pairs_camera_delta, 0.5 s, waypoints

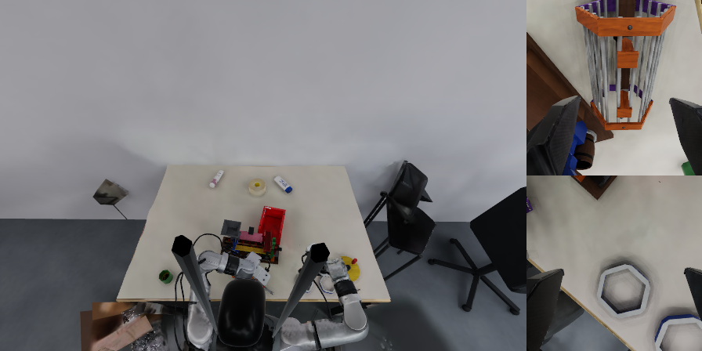R 186 385 904, -45 34 83, 78 -30 55, 82. L -69 420 923, -18 59 79, -52 62 -58, 66. Camera 1061, 1 -65 -76

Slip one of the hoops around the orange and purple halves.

R: position x=+14 y=+100 z=+25 rotation rx=+7.2 ry=+16.8 rz=+2.2 | L: position x=+0 y=+0 z=+0 grip=+1
